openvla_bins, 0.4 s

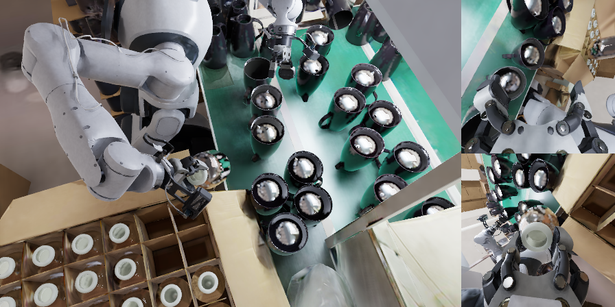R -86 56 772, 57 8 82, -61 71 35, 60. L 171 -259 1042, -7 97 24, -53 17 -83, 120. Camera 1147, 0 -45 -89

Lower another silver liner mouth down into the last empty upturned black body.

169 108 141 161 144 92 41 133 129 115 98 103 125 255
